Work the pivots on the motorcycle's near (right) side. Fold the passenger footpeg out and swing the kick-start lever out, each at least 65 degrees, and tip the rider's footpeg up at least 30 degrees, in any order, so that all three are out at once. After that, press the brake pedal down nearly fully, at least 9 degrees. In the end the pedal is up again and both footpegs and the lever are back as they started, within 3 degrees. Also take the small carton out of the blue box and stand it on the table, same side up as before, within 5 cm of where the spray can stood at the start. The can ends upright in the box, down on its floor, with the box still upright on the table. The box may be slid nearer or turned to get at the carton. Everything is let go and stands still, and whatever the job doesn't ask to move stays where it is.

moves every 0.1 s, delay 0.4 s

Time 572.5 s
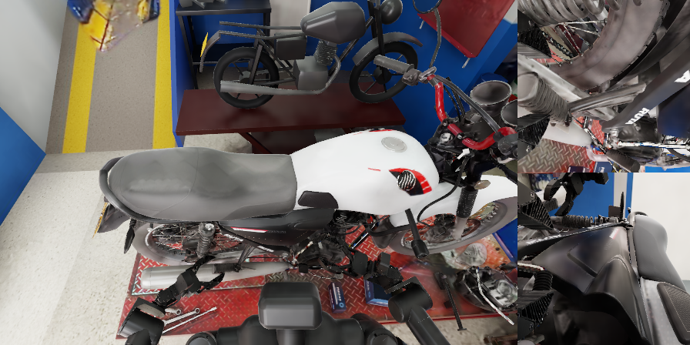C551 R555727346408493539539499592070e640726239 L458759339567541562559522422065e406713216

R501503501
R501503501
R501503501
R501502501
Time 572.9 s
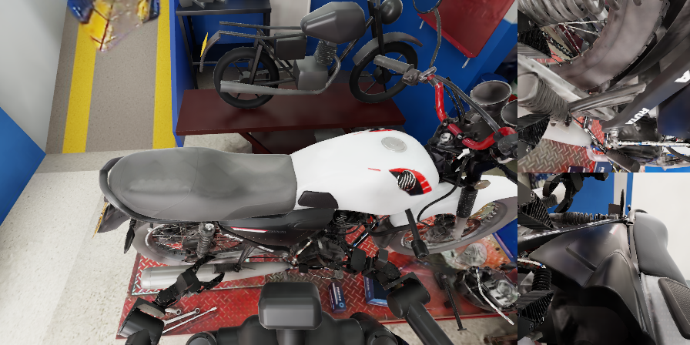C551 R554727348408493539539499592070e641726242 L458759339567541562559522422065e406713216

R501502501
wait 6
R504501492 L500500495
R509502484 L501500490
R505507483505500495500 L495496482
R499512486509500490500 L488491478
R491518486514499483500 L480487473
R486524487518499478500 L476484467
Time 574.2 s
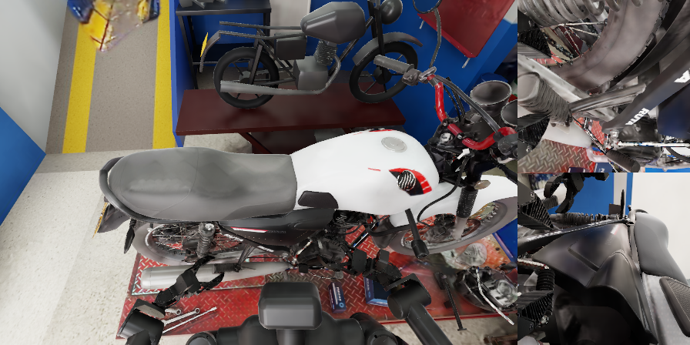C551 R555728346408493539539500592070e640726240 L457759338567540563559522423065e407713214

R483526487520499476500 L476484465
R482528486520499475500 L479485466
R482526487518499479500 L485489475e526495484
R483526489515499482500 L489494483e518499490
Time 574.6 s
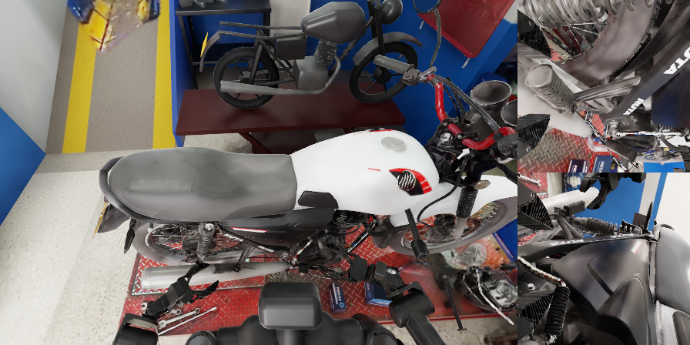C551 R554735341408506539536477590070e637726234 L452754328567540562559522422065e416710205

R486530493510499487500 L495496492
R488532497506499492500 L498499497
R491533501502499497500 L501500498
R492531503
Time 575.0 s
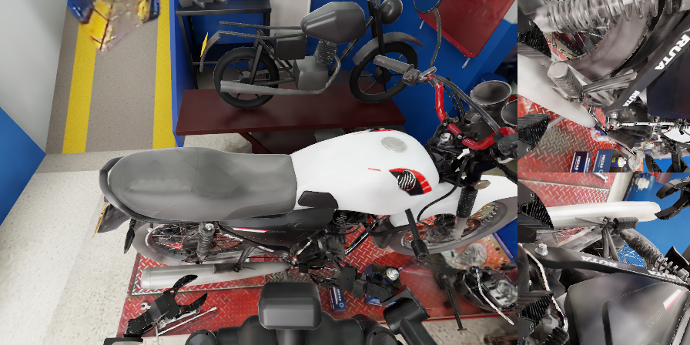C551 R548747337414527543521442579070e635726231 L445749316567540562559522422065e427706197

R496527502
R497521500
R498516494
R497513488
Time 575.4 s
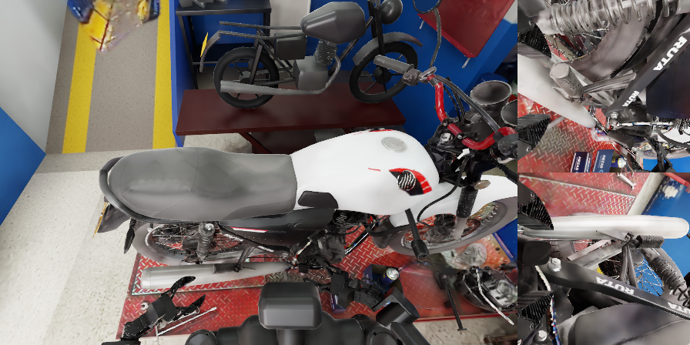C551 R544761337417533545514434574070e636727233 L444748315566540563559522423065e429706196

R497512483
R497514480
R497514481
R498513484
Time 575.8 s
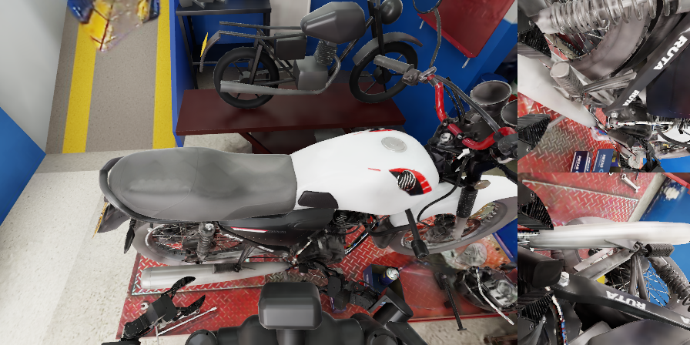C551 R543769336417532545514434574070e636729235 L444749315567540563559522423065e429706196

R498512486
R499512488
R499507493
R500502497
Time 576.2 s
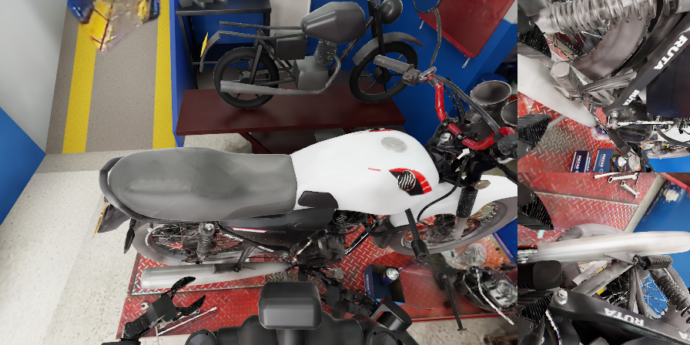C551 R541774329417532545514434574070e634728231 L444749315567541563559522423065e429706196

hold
hold
hold
R503493495
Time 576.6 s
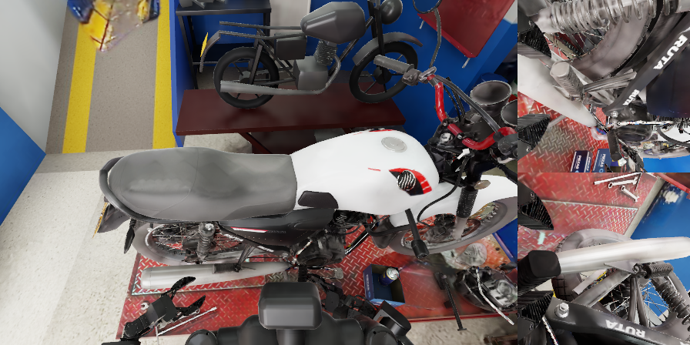C551 R541777326417533545514434574070e633727229 L444749315567541562559522422065e429706196

R507486492
R516483485
R523483479
R527485476
R528485476
R523490482
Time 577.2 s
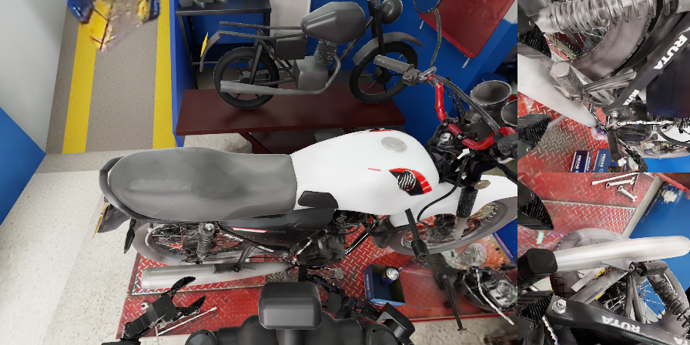C551 R543773323416532545514434574070e632723226 L444749315567541562559522422065e429706196

R516495487
R508498493
R503500498
hold
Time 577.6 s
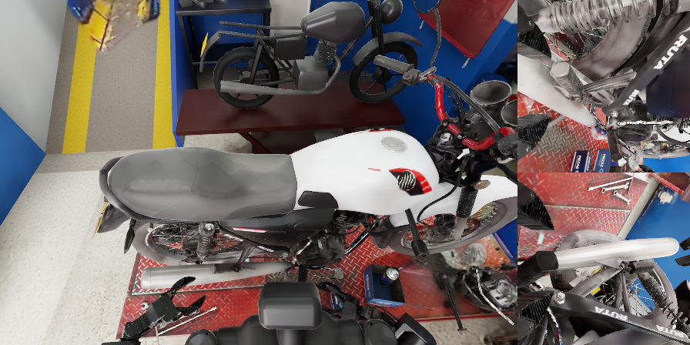C551 R552766314416531545514434574070e628711217 L444749315567541562559522422065e429706196

hold
hold
hold
hold
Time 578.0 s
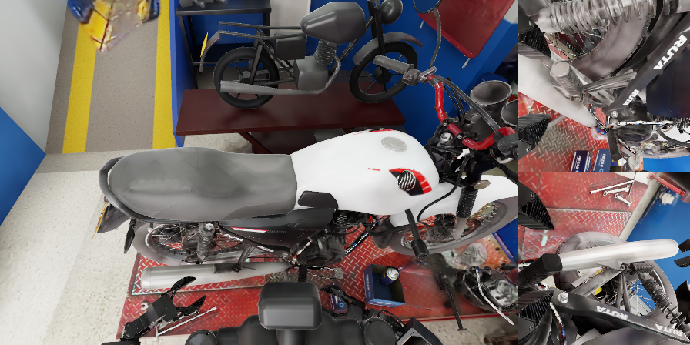C551 R555765312417532545514434574070e626707215 L444749315567541562559522422065e429706196

hold
hold
hold
hold
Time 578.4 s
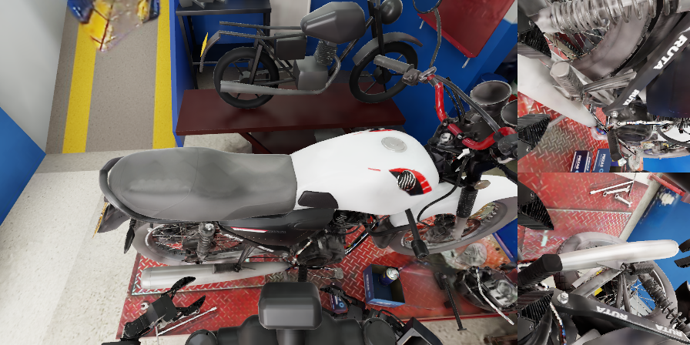C551 R555765312417532545514434574070e626707215 L444749315567541562559522422065e429706196

hold
hold
hold
hold
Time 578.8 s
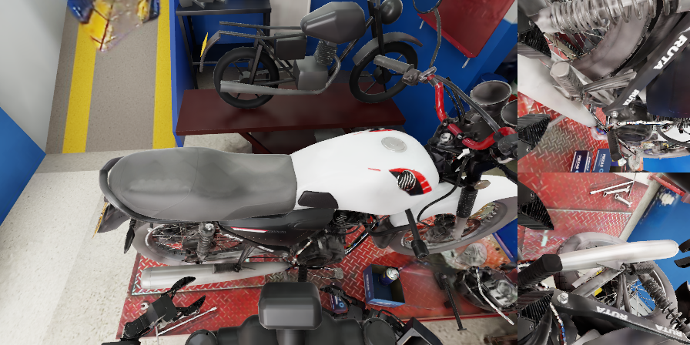C551 R555765312417532545514434574070e626707215 L444749315567541562559522422065e429706196

done
